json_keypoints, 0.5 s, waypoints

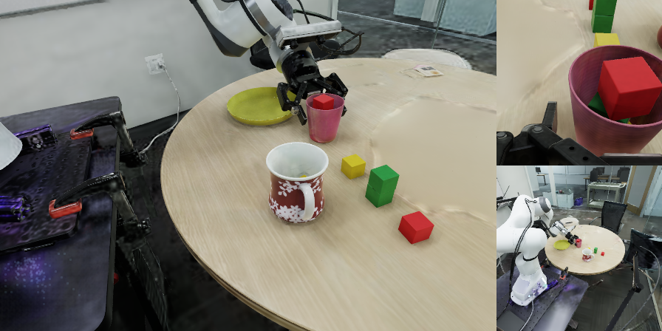R 609 5 46, -1 -90 -44, -100 0 3, 87. Camera 306 -496 375, 20 77 -61, 95 -31 -9
{"arm": {"points": [610.7, 112.5, 99.2, 662.7, 5.1, 44.0, 555.4, 4.9, 47.7]}}

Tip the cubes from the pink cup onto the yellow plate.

{"arm": {"points": [606.5, 106.3, 96.8, 660.0, 0.5, 40.0, 552.5, 0.2, 40.9]}}
